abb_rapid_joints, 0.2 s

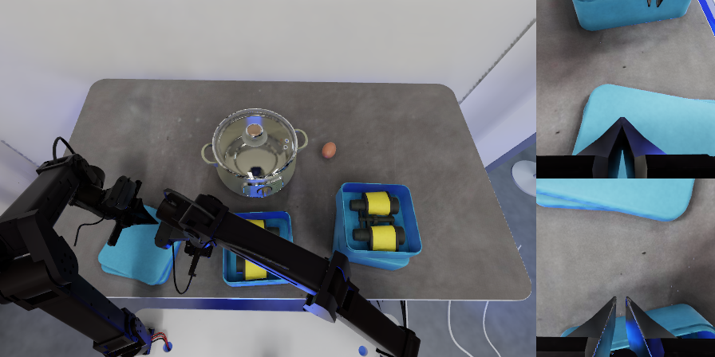R joints 65 141 139 -76 -2 -17, 221 169 92, 4 21 -98, 99 -16 0, 8. L joints 24 108 75 -82 37 128, 273 306 87, -11 -68 -72, -99 13 3, 0. Camera 50 11 795, 46 0 -89, 3 -100 2
T_ROB_R: MoveAbsJ [65.0,141.4,139.4,-75.8,-2.0,-16.5], vmax, fine, tool0;
T_ROB_R: g_MoveTo 8.3;
T_ROB_L: MoveAbsJ [23.5,108.4,74.8,-82.0,37.0,128.3], vmax, fine, tool0;
T_ROB_L: g_MoveTo 0.0;

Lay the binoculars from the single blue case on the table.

T_ROB_R: MoveAbsJ [63.5,137.5,134.7,-77.9,-2.7,-21.7], vmax, fine, tool0;
T_ROB_R: g_MoveTo 12.6;
T_ROB_L: MoveAbsJ [18.3,105.3,70.9,-77.6,44.1,121.2], vmax, fine, tool0;
